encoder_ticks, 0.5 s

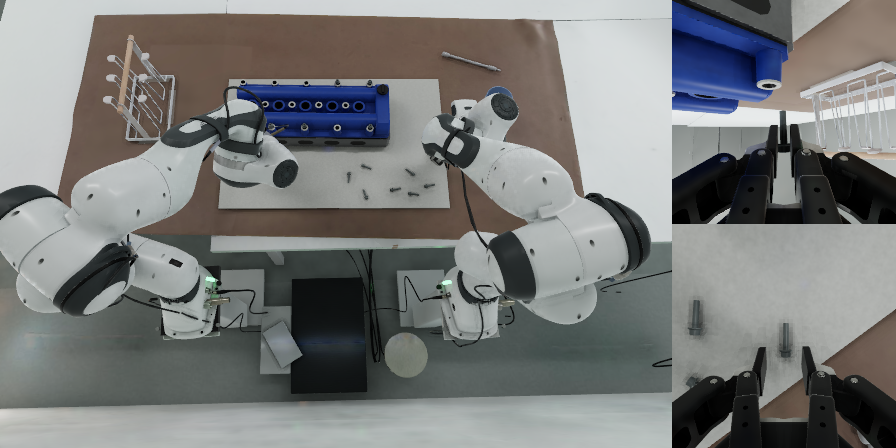R joints -19 -25 33 -164 43 149 -73, 371 -325 42, 14 19 -97, 79 -62 -1, 34. L joints -22 -21 -27 -155 66 125 53, 416 267 147, 68 52 -51, -60 80 3, 12. Camera -181 -22 1149, 29 0 -96, 0 -100 0
1833,1766,2418,180,2536,3744,1220,34,1802,1807,1743,287,2800,3471,2653,12

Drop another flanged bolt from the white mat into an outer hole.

1813,1807,2458,187,2567,3790,1214,25,1810,1840,1733,308,2829,3460,2619,0
